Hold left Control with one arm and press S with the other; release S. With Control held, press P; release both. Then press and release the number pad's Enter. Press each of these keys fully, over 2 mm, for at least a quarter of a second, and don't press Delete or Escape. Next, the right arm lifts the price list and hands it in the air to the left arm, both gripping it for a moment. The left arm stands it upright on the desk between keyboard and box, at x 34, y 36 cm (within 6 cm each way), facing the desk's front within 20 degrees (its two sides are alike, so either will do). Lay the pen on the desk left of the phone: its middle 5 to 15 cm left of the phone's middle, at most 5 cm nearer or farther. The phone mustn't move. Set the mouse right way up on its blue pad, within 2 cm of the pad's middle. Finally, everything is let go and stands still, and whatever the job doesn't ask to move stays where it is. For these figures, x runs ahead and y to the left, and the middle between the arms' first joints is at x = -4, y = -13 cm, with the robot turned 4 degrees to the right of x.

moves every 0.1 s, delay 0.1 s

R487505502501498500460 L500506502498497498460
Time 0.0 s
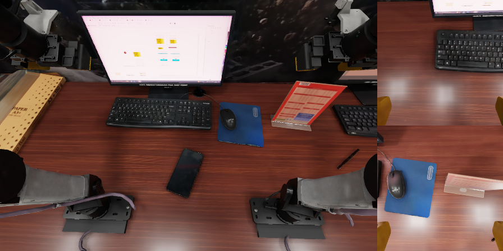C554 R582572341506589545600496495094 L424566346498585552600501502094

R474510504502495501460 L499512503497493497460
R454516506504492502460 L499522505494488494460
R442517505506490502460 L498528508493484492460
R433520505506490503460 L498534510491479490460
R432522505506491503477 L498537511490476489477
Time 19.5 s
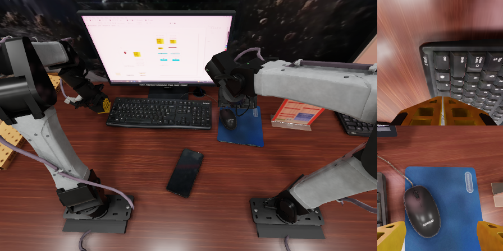C554 R544612356538575553592476468065 L418629364529596493511504599000

R553447508527541493500
R558456508527541493500
R561463508527541492500
R562466507527540492500
R557470506526536492500
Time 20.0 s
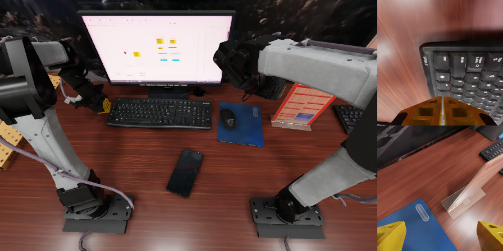C554 R569597358574556537555480419065 L418629364529596493511504599000

R553473506525533492500
R539476506521525493500
R528480506519518494500
R514483506514510496500
R507486505510505496500
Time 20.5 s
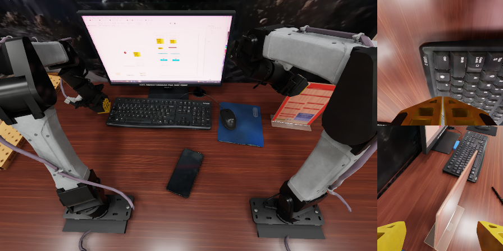C554 R585593360587546519526492404065 L418629364529596493511504599000

R503488504507502497500
R502489504505501497500
R502490503503500497500
R502490503503500497500
R502491503502500497500
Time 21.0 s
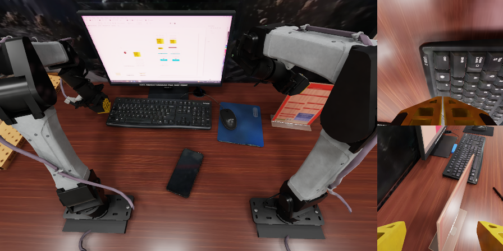C554 R586591360588544519523497403065 L418629364529596493511504599000

R501494502
R501497501
hold
hold
hold
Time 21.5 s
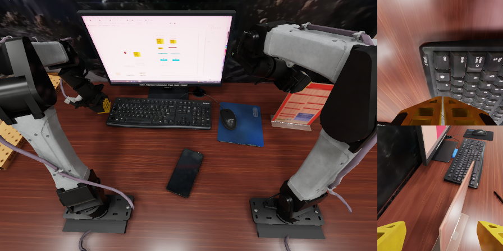C554 R587589361589541520523499403065 L418629364529596493511504599000

R507508497
R514515493500499501500
R519524492497498500500
R520524491495497499500
R519526494494497499500
R518529495492497499500
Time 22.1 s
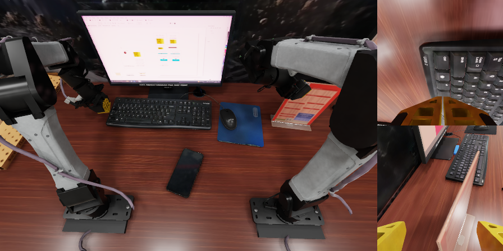C554 R592598362589541521521505402065 L418629364529596493511504599000

R516526495492497499500
R513523494492497500500
R507515494493497500500
R502508494494497501500
R499504495496497502500
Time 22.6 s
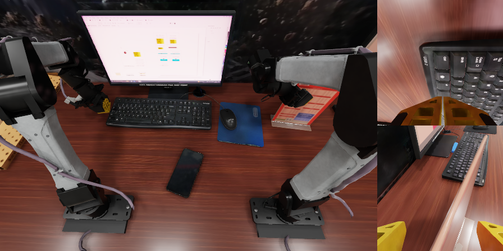C554 R599606363590540520522500402065 L418629364529596493511504599000

R499504495498498502500
R499504495499498502500
R499504495499498503500
R499502496499498502500
R499499498
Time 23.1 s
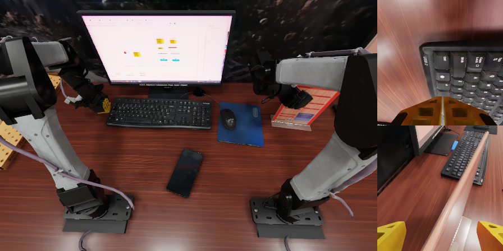C554 R599608362589541520523497403065 L418629364529596493511504599000

hold
hold
hold
hold
hold
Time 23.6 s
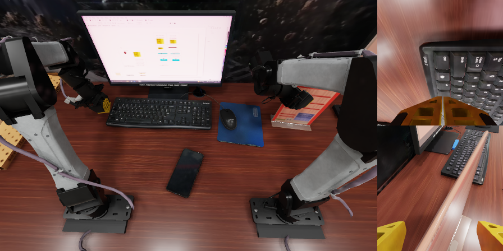C554 R598608361588542521524497403065 L418629364529596493511504599000

hold
R500499500501500500460
R500499500501500500460
R500500500500500500460
R500500500500500500474
R500501500500500500489
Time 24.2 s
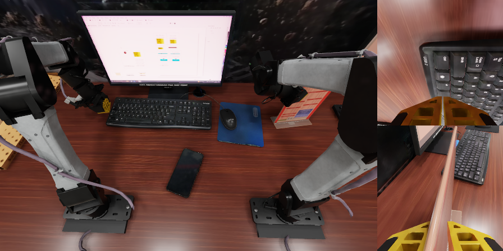C554 R598607361588542521524498403007 L418629364529596493511504599000

hold
hold
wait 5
R500485500 L502494498502501501540
R500471500 L504489496503501502540
R497455501 L506480492506503503532
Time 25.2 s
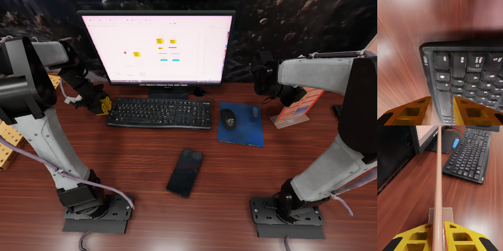C554 R599607360588542520524495403005 L418629364529596493511504599029

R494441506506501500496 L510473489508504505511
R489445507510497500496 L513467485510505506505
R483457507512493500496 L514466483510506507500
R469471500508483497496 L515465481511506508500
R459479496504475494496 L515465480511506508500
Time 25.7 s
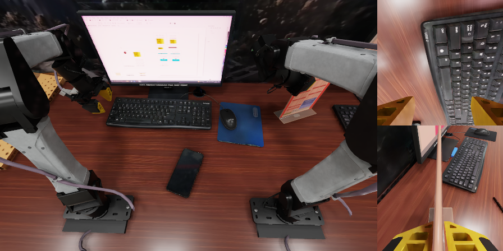C554 R595593360587543524529496404005 L423616361522597504517492598050

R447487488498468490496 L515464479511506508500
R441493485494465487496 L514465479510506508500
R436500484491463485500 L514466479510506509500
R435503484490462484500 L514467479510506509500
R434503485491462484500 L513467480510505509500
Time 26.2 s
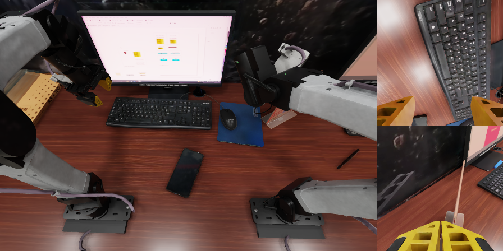C554 R570588355570532564568499427000 L430598355513597520528477593050

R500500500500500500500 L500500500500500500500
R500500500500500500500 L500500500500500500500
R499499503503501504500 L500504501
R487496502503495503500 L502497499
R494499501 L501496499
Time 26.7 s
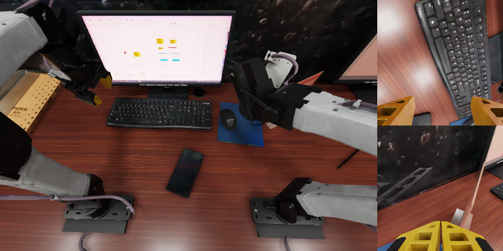C554 R564588352562529573577495436000 L432594353510597522531476592050

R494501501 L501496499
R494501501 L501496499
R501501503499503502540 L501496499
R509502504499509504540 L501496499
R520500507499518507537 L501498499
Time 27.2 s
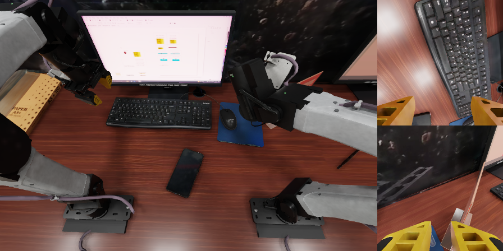C554 R564589351563531572577492437028 L432594353510597523531475592050

R528494511503525511516
R529492512507527514507
R527492512510527514500
R520494511510521513500
R514496511510517511500
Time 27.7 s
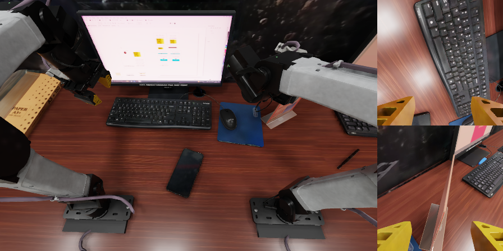C554 R576590352579538548556488418054 L432593352510597524531474591050

R507498508508510509500
R502499507506506507500
R500500505504503505500
R500499505502503504500
R500500505501502503500
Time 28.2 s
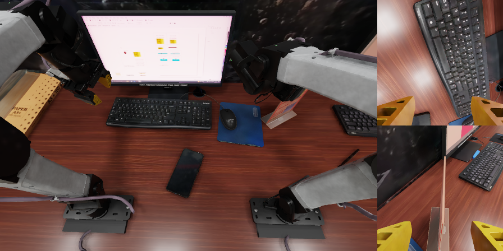C554 R578589354581540543548497412054 L432593352510597524531474591050

R500500505501502503500
R500501504
R500500502
hold
hold
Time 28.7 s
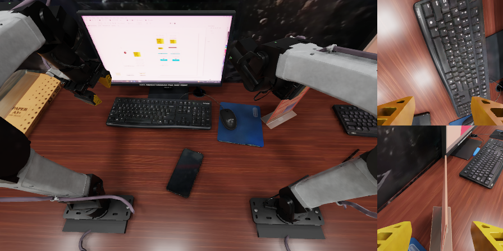C554 R578589355581542542546499411054 L433593352510597524531474591050

hold
hold
R507513504
R515526507
R524543506496500497500
R528551503491499496500
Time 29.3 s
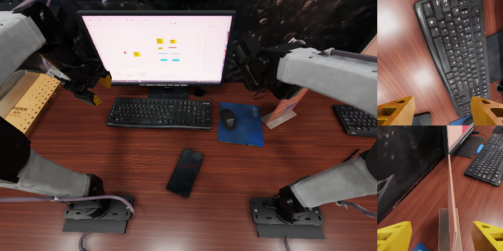C554 R581593359580542543544508410054 L433594352510597524531474591050

R524544500490498495500
R518537498488497495500
R509526496489497496500
R504518495490497497500
R501511495494498498500
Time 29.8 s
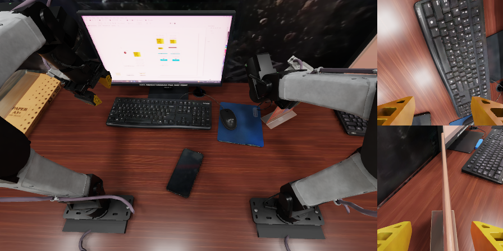C554 R589606361582542540543503410054 L433594352510597524531474591050

R500509496495498498500
R500509495496499499500
R500509495496499499500
R500507496497499499500
R500505498
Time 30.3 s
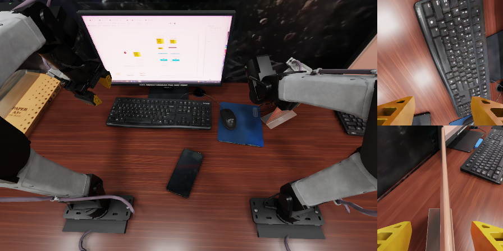C554 R589607361582542540544500410054 L433594352510597524531474591050

R500502500
hold
hold
R500500500500500500460
R500500500500500500460
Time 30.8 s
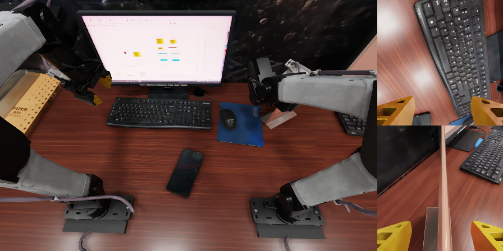C554 R589608360582542539544498410043 L433594352510597524531474591050

R500500500500500500468
R500500500500500500485
hold
hold
hold
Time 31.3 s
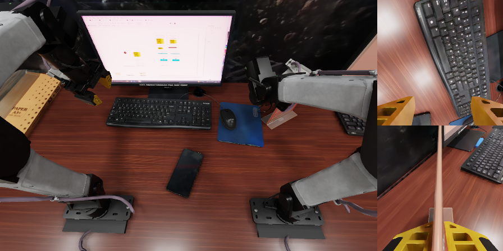C554 R589608361581542540544500410004 L433594352510597524531474591050

R500486499 L501496499501500501500
R500472499 L502493497502501501500
R497456500 L504488495504501502500
R493442503506500501496 L504485494505502503500
R488441505512497501496 L504482493505502504500
R483446505516493501496 L503481492505501505500
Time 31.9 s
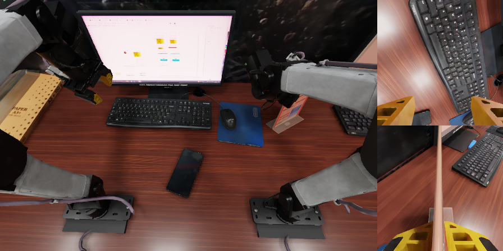C554 R589602358582545535545486412005 L435590351511595528535470589050

R469458499513484498496 L503477492506501506500
R458466495509477495496 L503472492508501507500
R446478486505469491496 L505467493510501508500
R440484483502466489496 L506464493512501508500
R437486481501464488496 L508466493513500508500
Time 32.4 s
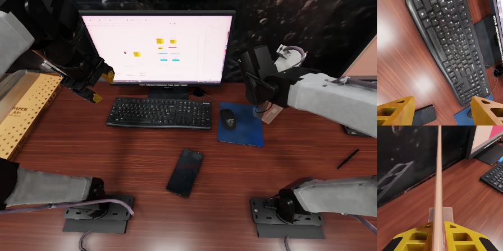C554 R571593357567539563570495428005 L440583346508594535543466584050

R435487483501464488496 L509469493513500508500
R434488483501463488496 L512473494509498506500
R434489484501463488496 L514475496506496505500
R433490485501462488496 L517480497504494503500
R432490486501461489496 L519484499503493502500
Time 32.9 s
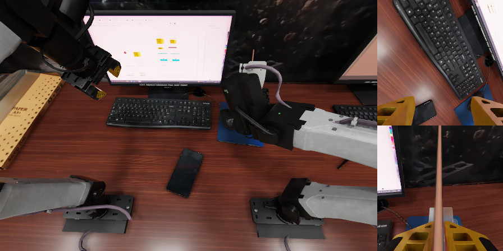C554 R542593349531531590595483473005 L449573341505589544551460576050

R429490487501460489496 L519489501502492502500
R427490486501459490496 L519491502502492502500
R424491486501458491496 L517492503502492502500
R422494485500457490496 L516492503502493501500
R419491484501456492496 L513492504502493501500
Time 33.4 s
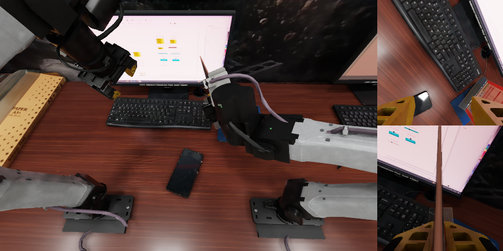C554 R516594344489532594592468522005 L460572338503590544551460576050

R415483483502455495496 L512492504503493501500
R418473484503457499496 L509492504503494501500
R422469483503459500496 L507493504503494501500
R437469485503467502496 L504493505502495501500
R449469486503474504496 L503493505502495501500
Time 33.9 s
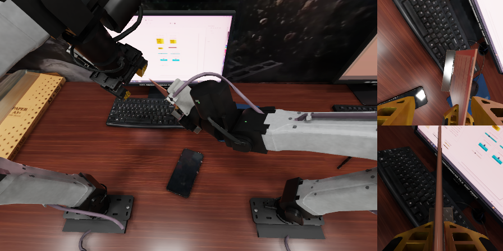C554 R491599339451542577565458564005 L466571338503589545550460577050

R467470489503483505496 L501493506502496501500
R478471492503489507496 L499494506502496502500
R484470495504493508496 L498494506502496502500
R486470497504495508496 L498494506502497502500
R487470498504496508496 L498494506502497501500
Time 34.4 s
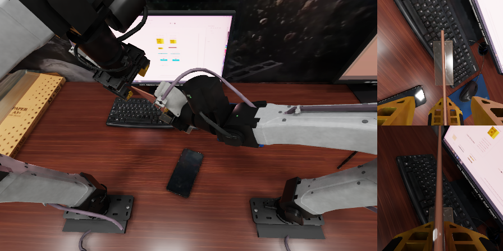C554 R484600336441544568553457573005 L467571338502590545549460578050

R487470498503497508496 L498494505502497501500
R489473498503497508496 L498495504502497501500
R493481499502498506496 L498497503
R498491499 L499498502
R500495499
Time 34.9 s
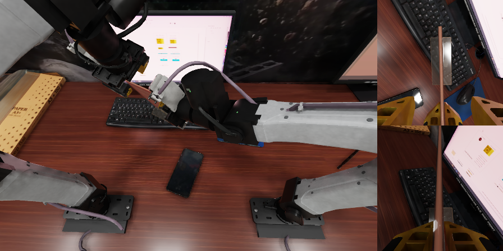C554 R480593336437538567553458574005 L467569339500589546547459578050

R500496500
R501495500
R501496500
R501496500
R501497500
R501496500
R501497500
R501498500
hold
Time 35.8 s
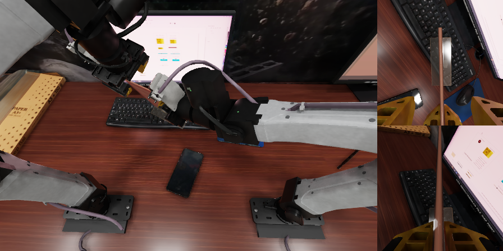C554 R480592336436537567553458574005 L467569339500589547547459578050

hold
hold
L501511505
L501522511
L500537516498500502500
L496547516496500503500
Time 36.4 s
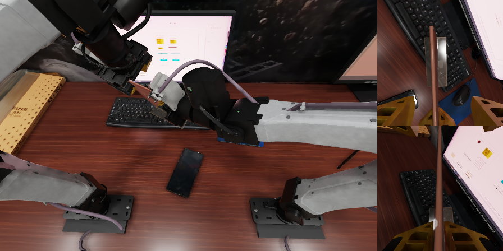C554 R480592336436537567553458574005 L468572342501587549546457577050

L495541513496500502500
L495535508495501502500
L496523503496502502500
L497516500496502502500
L498512499497501501500
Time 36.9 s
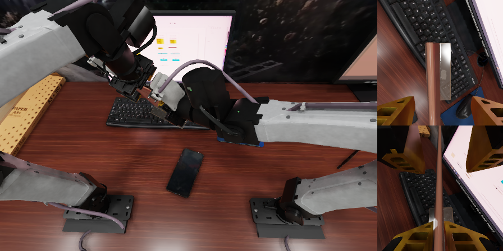C554 R480592336436537567553458574005 L468582347499588547546459578050

L497511499
L497511499
L497511499
L498509499
L499505500
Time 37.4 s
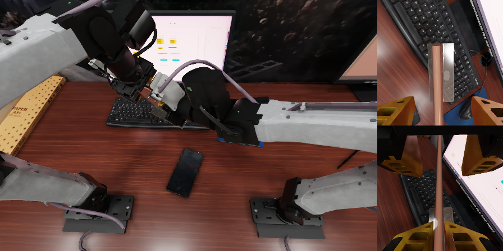C554 R480592336436537567553458574005 L467584347499589546547460579050

L499502500
hold
hold
hold
L500500500500500500460
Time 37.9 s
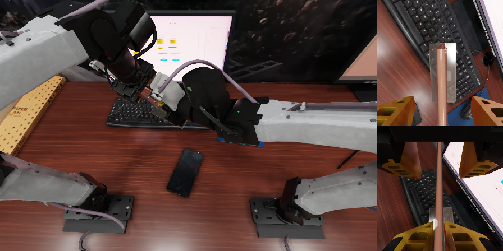C554 R480592336436537567553458574005 L467585347499589545547461579050

L500500500500500500460
L500500500500500500473
L500500500500500500490
hold
hold
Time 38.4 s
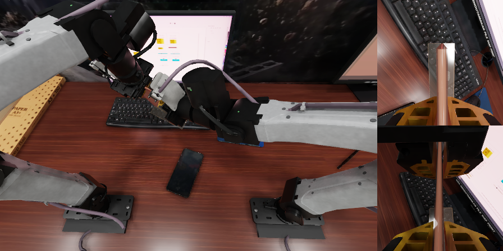C554 R480592336436537567554459574005 L467585347499589545546460579005

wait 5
R500500500500500499532
R500500500500500499532
R500501500500500499519
R499503500 L501497501
R499504500 L501497501
R499504500 L501498501
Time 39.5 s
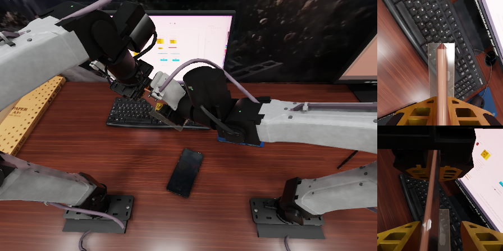C554 R480591335436536567554458573035 L467586347498590544549462579005

R509499491 L487498503500496499497
R519494482 L473498504499494499497
R537491479498504500500 L451498506498491500497
R551496481497509499500 L437498504497491501497
R566514495492518496500 L428496503497492501497
R575524509488525495500 L427496503497493501497
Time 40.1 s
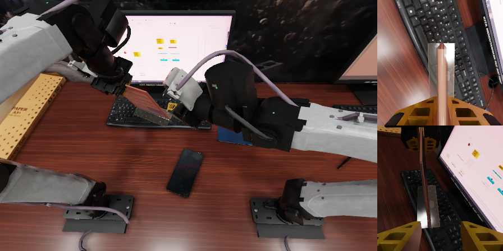C554 R492585329437537569555459573035 L449587350491591540535466587005

R582529518487529495500 L428497503496495501497
R585528520487531496500 L429497504496496501497
R585528516487531497500 L430495508496496501497
R584530514486531497500 L430492513498496501497
R582533510484533499500 L429490514499496502497
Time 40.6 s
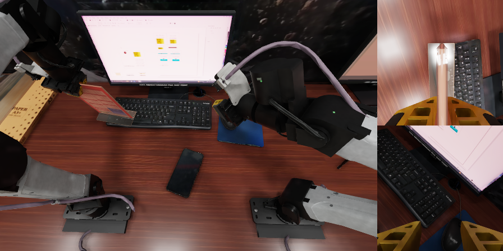C554 R526590335468551580576464554035 L414589351483594528518475595005

R580535507482535501500 L428490514499495502497
R578536502481536503500 L429497516496495502497
R578535500482536505500 L429503518494494502497
R576534497483536507500 L441516521489494502497
R574535495482535508500 L450525522484493503497
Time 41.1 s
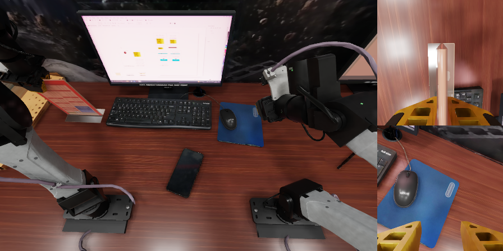C554 R562599337510568573595471514035 L382592357480597516504484599005

R571537491483535511500 L465523519486494504497
R570537489484535513500 L472517515490495505497
R568535486486535514500 L482505508496496506497
R567534483487535514500 L487499504499497506497
R565535477489533515500 L492502501499498504497
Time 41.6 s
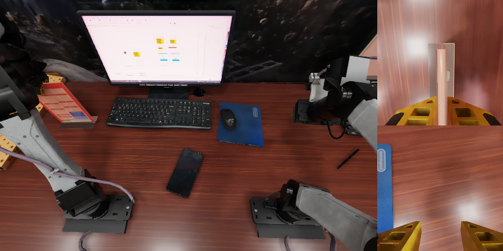C554 R595612334533584543593480468035 L371602363479598499499501600005

R564535473491533516500 L493504502500498503497
R562534469494532516500 L495507501
R561533468496531516500 L496510499
R555531469497528515500 L498509497
R550529471497526514500 L498509497
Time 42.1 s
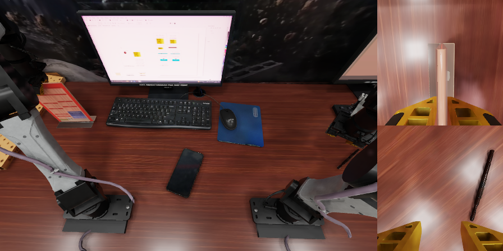C554 R624625321530594515570489429035 L370603364477597500498500600005

R536523479498520511500 L498509498
R526519485499515508500 L497508498
R512512493500509506500 L497508498
R504509497501505504500 L497508498
R500507499501503503500 L498508498
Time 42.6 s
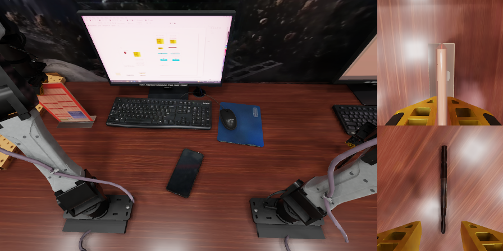C554 R637631314523597506554492416035 L370603364477597500498499600005

R498507499500503503500 L498508498
R499507498500503503500 L498508498
R499507498500502503500 L498508498
R499506498500502503500 L498508498
R499505499 L498508498
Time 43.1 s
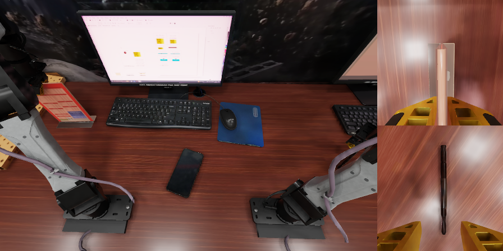C554 R637632314521597506552494415035 L370603364477597500498499600005

R499503500 L498508498
L498508498
L498508498
L498508498
L498508498497499500540
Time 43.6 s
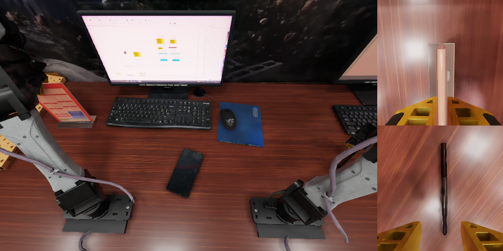C554 R637633314520598506551495414035 L370603364477597500498499600005

L498508498497499500540
L498507498498499500525
L499504498
L499501499
hold
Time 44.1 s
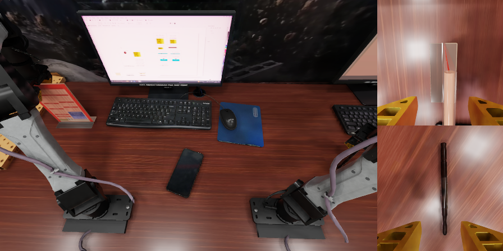C554 R637633314520598506551495414035 L370605363477597498497501600045

hold
R504511501 L499485501506500500500
R508522503500499500500 L499470501512500500500
R509530503 L501450496520501500500
R504533501498497502500 L503431491527501501500
R498529498498497503500 L507431486525503501500
